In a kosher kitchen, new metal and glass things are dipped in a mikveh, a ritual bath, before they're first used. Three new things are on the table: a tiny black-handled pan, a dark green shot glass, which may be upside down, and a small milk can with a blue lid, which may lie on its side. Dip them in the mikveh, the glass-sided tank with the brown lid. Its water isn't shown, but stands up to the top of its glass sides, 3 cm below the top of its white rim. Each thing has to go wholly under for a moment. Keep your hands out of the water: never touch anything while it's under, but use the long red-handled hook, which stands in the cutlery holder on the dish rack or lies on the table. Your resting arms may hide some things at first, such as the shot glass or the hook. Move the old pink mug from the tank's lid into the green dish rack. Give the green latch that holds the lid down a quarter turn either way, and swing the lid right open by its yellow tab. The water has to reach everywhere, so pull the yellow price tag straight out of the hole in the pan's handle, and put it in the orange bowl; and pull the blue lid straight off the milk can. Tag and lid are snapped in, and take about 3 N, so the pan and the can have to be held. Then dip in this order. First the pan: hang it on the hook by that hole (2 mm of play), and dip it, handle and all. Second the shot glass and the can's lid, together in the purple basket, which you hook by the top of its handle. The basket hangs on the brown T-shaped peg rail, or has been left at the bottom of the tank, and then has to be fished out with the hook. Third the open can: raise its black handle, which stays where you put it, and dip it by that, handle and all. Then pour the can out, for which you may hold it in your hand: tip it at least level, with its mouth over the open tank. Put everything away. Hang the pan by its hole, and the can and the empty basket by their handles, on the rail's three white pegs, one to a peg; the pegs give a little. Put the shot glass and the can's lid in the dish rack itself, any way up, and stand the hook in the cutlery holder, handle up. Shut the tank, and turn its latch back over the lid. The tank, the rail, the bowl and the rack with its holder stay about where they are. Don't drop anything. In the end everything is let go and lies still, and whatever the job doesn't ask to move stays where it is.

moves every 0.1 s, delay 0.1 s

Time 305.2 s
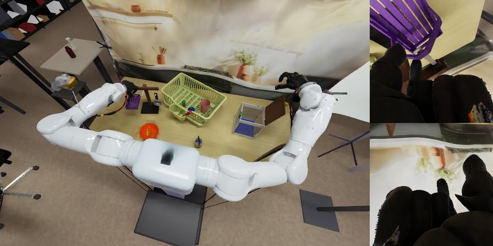C559 R635646401438561550445511417036e606653287 L408699430526597499503501600019e364636323

R531504493499500498500
R529513487499500497500
R520513489
R515516487
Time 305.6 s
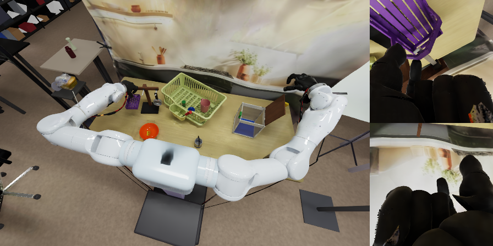C559 R645648399439563548446512416033e607650290 L408699430526597499503501600019e364636323

R515522483499500499500
R518526480498500498500
R512517487
R510514489
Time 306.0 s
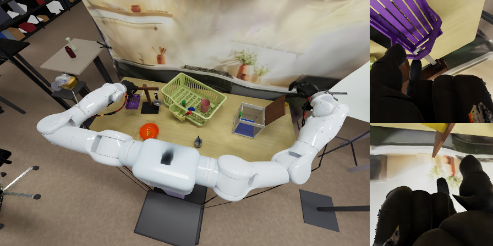C559 R651656393440565547447512416033e607651286 L408699430526597499503501600019e364636323

R510513489
R510513488500500499500
R508510491
R507508493
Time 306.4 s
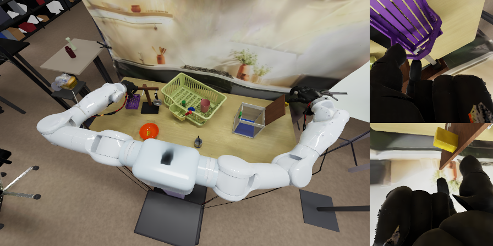C559 R654662389440566546448512416033e608651283 L408699430526597499503501600019e364636323

R506506494
R505505494
R505504494499500499500
R505504495
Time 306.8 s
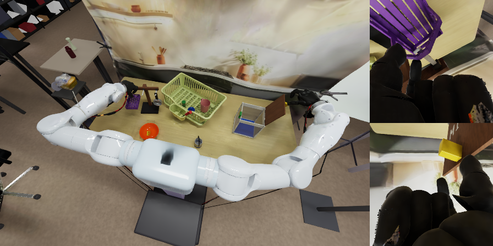C559 R656665387440566546448512415033e608652282 L408699430526597499503501600019e364636323

R505504495
R503503497
R502502498
R502499499
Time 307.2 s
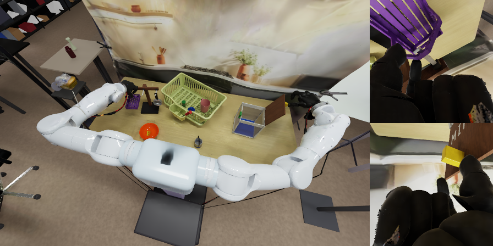C559 R657666386441566546448512415033e608652282 L408699430526597499503501600019e364636323

R502499499
R501499499
hold
hold
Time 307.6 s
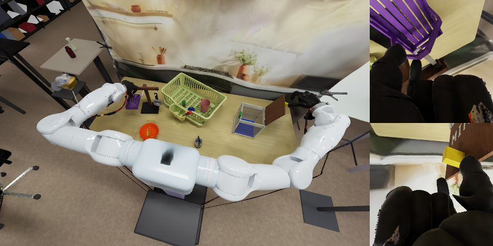C559 R657666385441566546448512415033e608652282 L408699430526597499503501600019e364636323

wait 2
R501510503 L498492500
R502521506 L497485500
R498523507 L496479501
R495517506 L496480501
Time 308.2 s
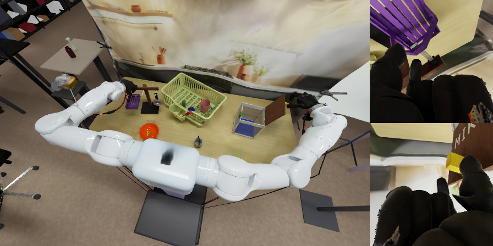C559 R658670387441567546448513416033e607653283 L407695429526597498503501600019e364634322

R494513505 L496478501
R492512506 L495476501
R494507504500500501469 L497473500
R496503502500500501469 L498473499500501500500
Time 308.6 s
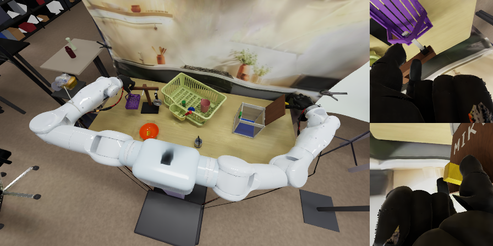C559 R656675389441566546448512416024e606655283 L406687429526597498503501600019e364629321

R499502500500500500490 L512485491500506500500
R499502500500500500490 L523498483501510500500
R499502500500500500490 L524506481500509500500
L522510481499508500500
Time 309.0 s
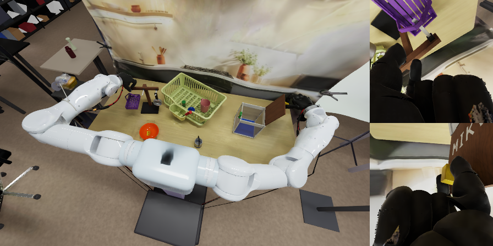C559 R655675389441566546448513416015e606655283 L412681426526597497512500599019e363624319

L526512481499510500500
L528513479499511500500
L518509486499507500500
L517509485499506500500
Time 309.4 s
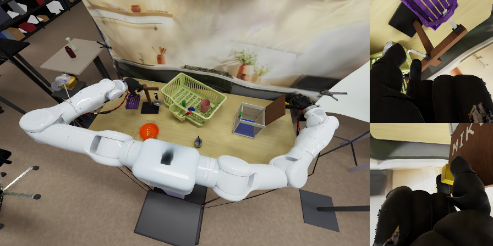C559 R655675389441566547448513416015e606655283 L423685418526596493526500597019e363622319

L523511482500508500500
L528513478499510500500
L518509486499507500500
L519509486499507500500
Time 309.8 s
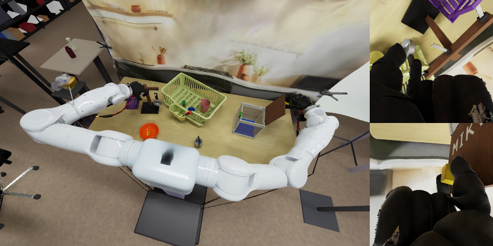C559 R655675389441566547448513416015e606655283 L431688412525596491535500593019e364622319

L524511483500509500500
L530512478500511500500
L519508485499507500500
L519509485499506499505
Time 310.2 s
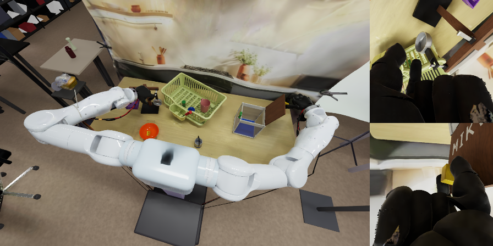C559 R655675389441566547448513416015e606655283 L441692405523596488548500588019e364626320

L524510484500508500505
L530512479499511500500
L519507486499507499500
L519506487500506499500
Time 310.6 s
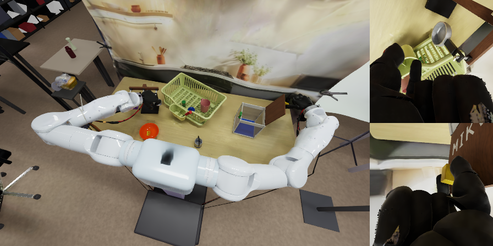C559 R655675389441566547448513416015e606655283 L450695399522596485557500582023e364632322

L524509483500509500500
L530511478499511499500
L519508486499506499500
L519508486499506500500
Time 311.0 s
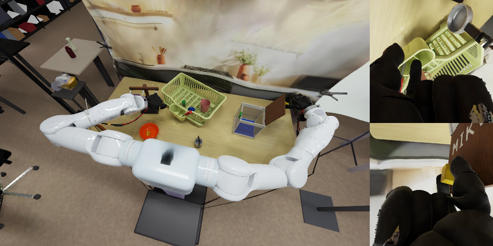C559 R655675389441566547448513416015e606655283 L459698393521596483566499575023e365640324

L524510483500509500500
L531511478500511499500
L519507486499507500500e507525502
L519506486499507499500e509525502
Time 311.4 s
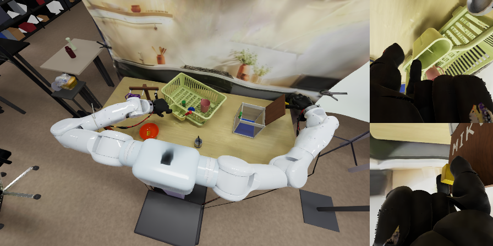C559 R655675389441566547448513416015e606655283 L468702387518596481574499567023e368650326

L524508484500508499500
L529511480499510500500
L520507486500507500500
L519507487500506499500
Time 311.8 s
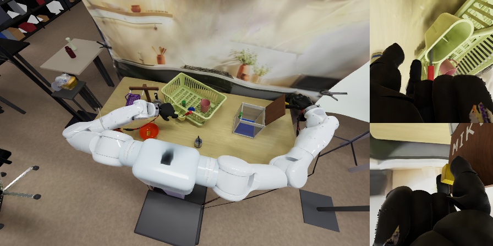C559 R655675389441566547448513416015e606655283 L478705380516596479582499558023e373661327

L524510483500509500500
L529511479499511500500
L518507487499506499500
L518507487500506499505
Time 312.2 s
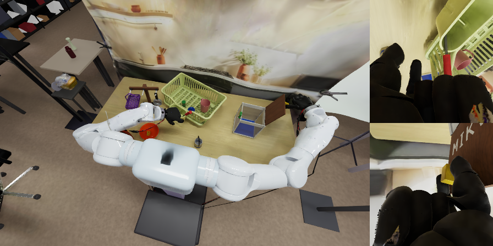C559 R655675389441566547448513416015e606655283 L488708373514596477588498547023e379669330

L524510484500509500505
L529512479499511500500
L518508487499506500500
L518508487499506500500
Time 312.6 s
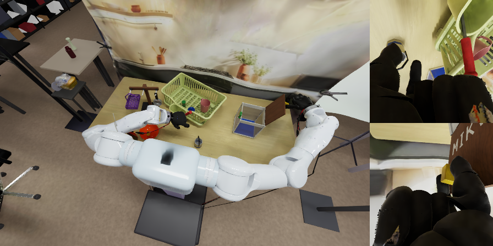C559 R655675389441566547448513416015e606655283 L496711368512596476593498537026e385675332

L524510484500509500500
L529511479500511500500
L519507486500507500500
L519508487499506500500e518513502
